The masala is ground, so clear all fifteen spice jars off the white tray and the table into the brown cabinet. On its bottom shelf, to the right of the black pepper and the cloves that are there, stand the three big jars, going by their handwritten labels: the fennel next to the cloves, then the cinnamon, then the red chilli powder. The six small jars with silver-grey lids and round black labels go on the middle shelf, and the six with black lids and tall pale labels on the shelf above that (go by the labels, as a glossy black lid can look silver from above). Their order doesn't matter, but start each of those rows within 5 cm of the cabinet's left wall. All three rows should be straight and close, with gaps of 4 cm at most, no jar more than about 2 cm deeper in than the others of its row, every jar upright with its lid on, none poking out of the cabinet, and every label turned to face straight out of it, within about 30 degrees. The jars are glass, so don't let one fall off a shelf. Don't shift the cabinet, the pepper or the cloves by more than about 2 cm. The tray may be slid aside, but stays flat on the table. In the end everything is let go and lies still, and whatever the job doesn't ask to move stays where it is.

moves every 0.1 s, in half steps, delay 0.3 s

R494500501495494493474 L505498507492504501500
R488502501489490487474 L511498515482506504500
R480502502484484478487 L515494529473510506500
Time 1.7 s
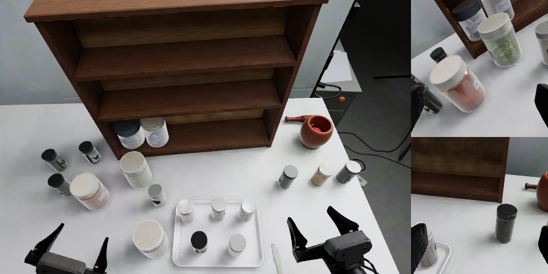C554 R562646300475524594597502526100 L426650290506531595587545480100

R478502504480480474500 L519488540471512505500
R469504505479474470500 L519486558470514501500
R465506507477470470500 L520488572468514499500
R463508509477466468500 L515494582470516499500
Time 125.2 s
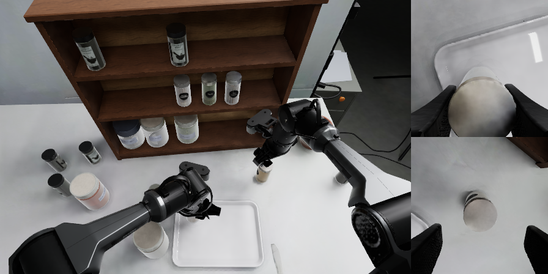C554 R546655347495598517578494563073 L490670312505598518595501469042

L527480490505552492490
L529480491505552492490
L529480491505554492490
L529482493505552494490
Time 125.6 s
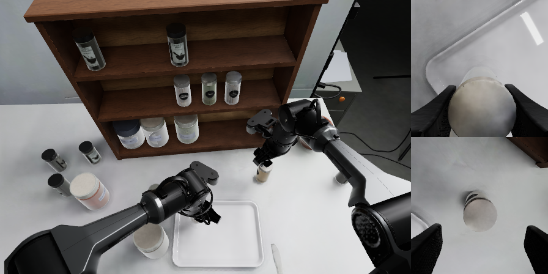C554 R546655347495598517578494563073 L493669311511598516583500444042

L527482492505552494490
L529484493505552494490
L529484493505552494490
L531484495505552494490
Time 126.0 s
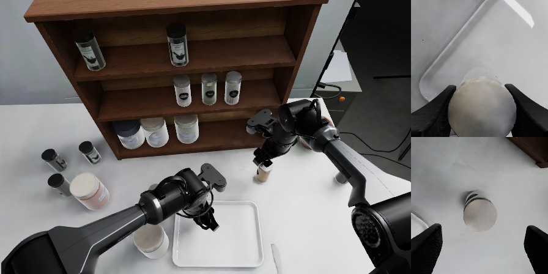C554 R546655347495598517578494563073 L496668310516598511563498423042

L531486495503552494490
L533488495503552494490
L531490495502550496490
L529492495502550496490
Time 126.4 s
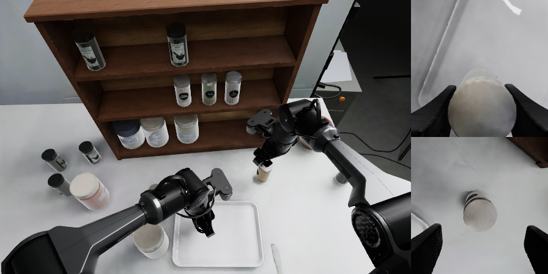C554 R546655347495598517578494563073 L498668308518598506542498409042

L527492492502550496490
L525492490500552496490
L525492490500552496490
L525492490500550496490
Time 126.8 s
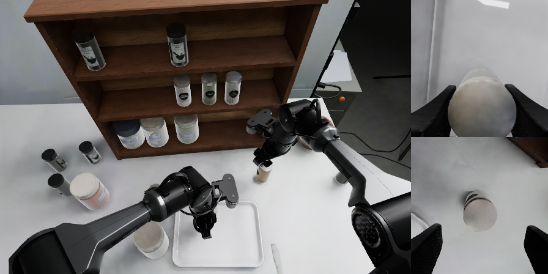C554 R546655347495598517578494563073 L502669307521598499511497401042

L525494490502550496490
L523494490503550494490
L523494490503550494490
L523494488503552494490
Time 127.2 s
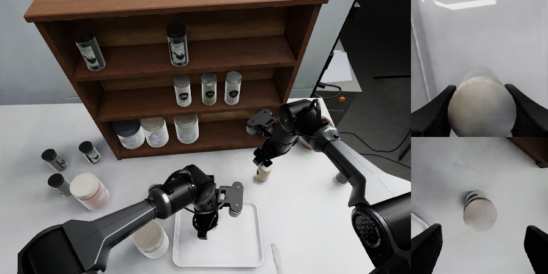C554 R546655347495598517578494563073 L504670306520598493486496401042

L525494488503550494490
L523496488503548494490
L523498488503546492490
L519504490501534494490
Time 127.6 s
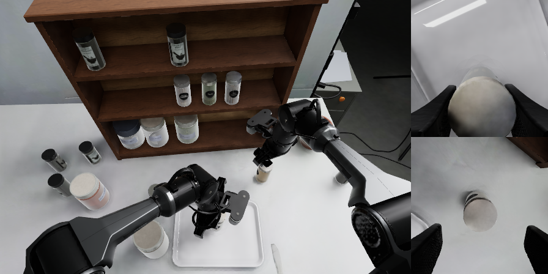C554 R546655347495598516578494563073 L507671305519597488456498410042

L515506491501520494490
L512506495500510496490
L512502497500504496490
L510506497
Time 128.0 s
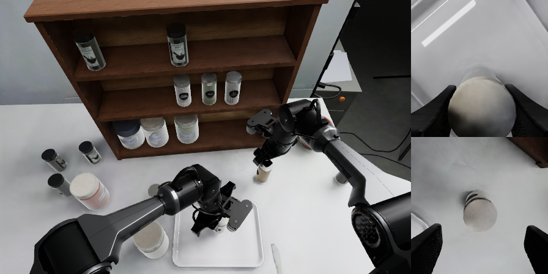C554 R546655347495598516578494563073 L509673303518597484437499422042

L508508497
L508510497
L507510495
L507506495
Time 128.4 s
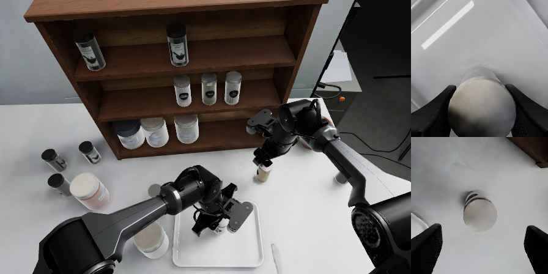C554 R546655347495598516578494563073 L510675303518597483435499424042

L507500495
L505500494
L505500494
L505500494
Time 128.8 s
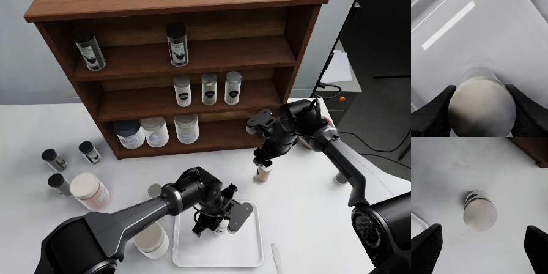C554 R546655347495598516578494563073 L510676304518597483435499424042

L504500496
L502500496
L502500496
L502500496
L502500496
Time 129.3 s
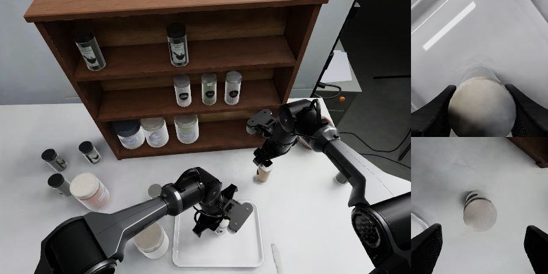C554 R546655347495598516578494563073 L510676303519597483435500424042

L502500496
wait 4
R516500501 L498500498500500500533
R532502503500500498500 L498498500500500500533
R554504503 L500498500500500500528
R568508502498502496500 L500496504502500500509
R579510497496502496500 L497480506502500498500
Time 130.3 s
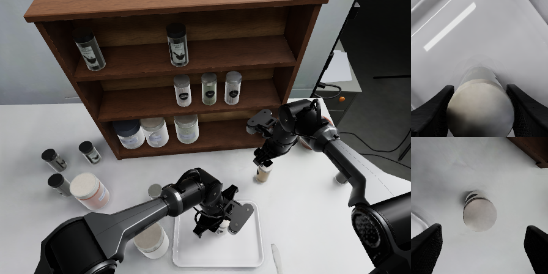C554 R547655347495598516577494563073 L511677303519597483435500424056

R583508495 L493464509504500496500
R585508494498500496500 L489442513507500491500
R585508492498500496500 L484424519509500487500
R583508493498500496500 L486426521511496489500
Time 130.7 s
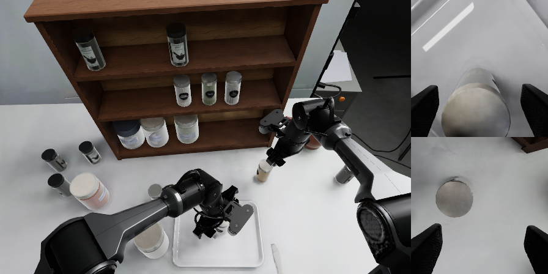C554 R558657347497599514577493563073 L511676303519597483435500424074

R583510493498502496500 L486436521511490491500
R583510493 L496448526515478489500
R583514493500502496500 L503452534517468487500
R583514495501500494500 L507462539519460486500
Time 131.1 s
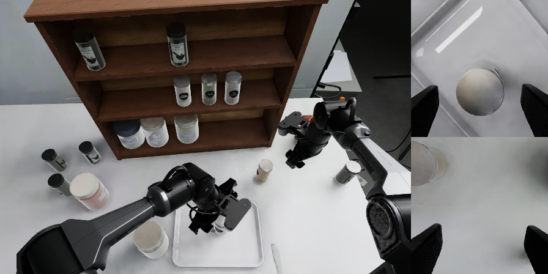C554 R570659347499599512577493563073 L510667304525596488435507425074

R585514498503500494500 L511468539520458482500
R585514498503500494500 L517474536520458480500
R587514498503502494500 L521476536518458478500
R587514498503502494500 L525480536516458473500
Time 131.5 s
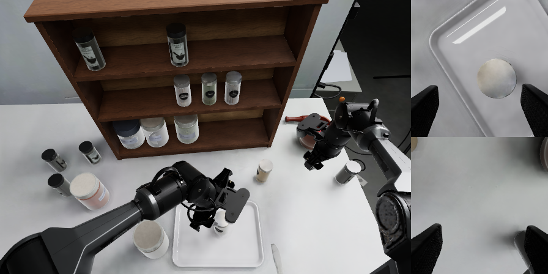C554 R584660346501599511578492563073 L510659308533594500449518416074

R589512498503500494500 L527484539515460471500
R589510498505500494500 L530488541513462467500
R586506500507500493500 L534490543513462465500
R574506501507500493500 L538496548511466463500
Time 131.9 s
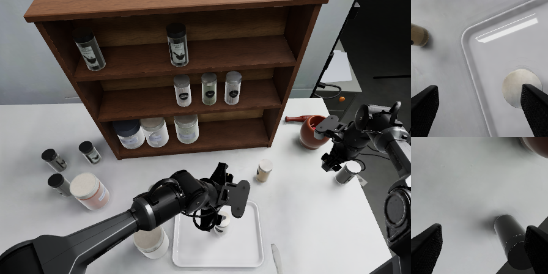C554 R597662345503599512578490562073 L514657313542589517473530409074

R564508502507500495500 L544502550510468461500
R544512502504500496500 L547514556508472459500
R530512503 L551520559506476456500
R516508503 L553522563504482454500
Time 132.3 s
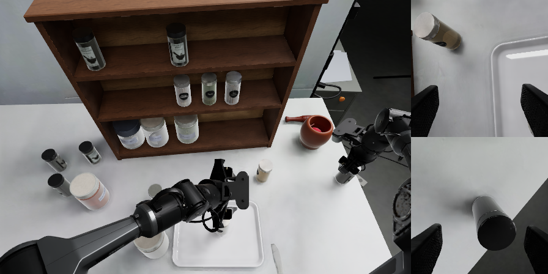C554 R610664345505599514578488562073 L519657319553579532499538408074

R510504503 L550524567502488452500
R508502503 L546524568500492452500
R506502503 L544526566498498450500
R506502501 L539524560494506449500
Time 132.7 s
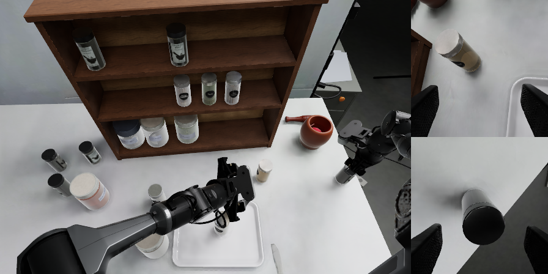C554 R614665345506599514577487562073 L528661327565564541519538409074

R506502501 L535514555494510449500
R504502500 L527498541497508464500
L519496532497512466500
L515496533495514463500
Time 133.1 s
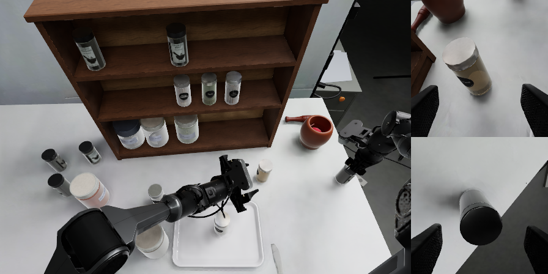C554 R614665345506599515577486562073 L534669336578548540530528409074

L514498523495514469500
L504498522493514469500
L500496520493514469500
L500496518493516471500
